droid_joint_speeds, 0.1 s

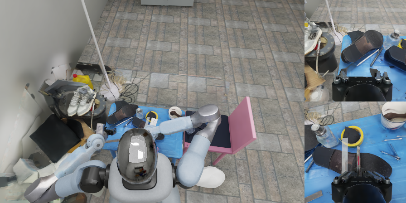R joints 27 60 -84 123 146 32 73, 381 -50 81, 40 -1 -91, -29 -95 -12, 11. L joints 77 -31 -23 -138 -88 42 -52, 389 239 126, 63 -9 -77, -14 -99 0, 67. Camera -138 -39 1348, 52 -2 -85, -2 -100 1

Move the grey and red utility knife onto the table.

[0.10, -0.34, -0.03, 0.19, 0.08, -0.27, 0.00, 1.00, -0.81, -0.18, 0.75, 0.02, -0.51, 0.12, -0.80, 0.44]
